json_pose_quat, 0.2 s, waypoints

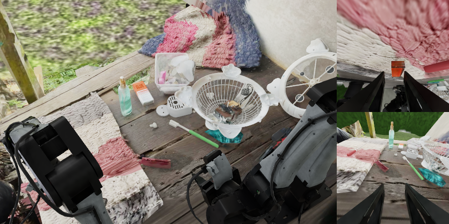R 168 -50 74, 93 7 -35, 11 -99 10, 44. L 280 237 37, -33 -34 -88, 73 -69 -1, 41. Camera -227 280 896, 57 -33 -75, -51 -86 -1
{"right": {"position": [0.168, -0.050, 0.074], "rotation": [0.009, 0.819, 0.075, 0.569], "gripper": 0.044}, "left": {"position": [0.280, 0.237, 0.037], "rotation": [0.092, 0.890, 0.384, -0.228], "gripper": 0.041}}

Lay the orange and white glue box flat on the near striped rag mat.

{"right": {"rotation": [0.009, 0.820, 0.075, 0.568]}, "left": {"position": [0.292, 0.212, 0.074], "rotation": [0.079, 0.924, 0.329, -0.176]}}
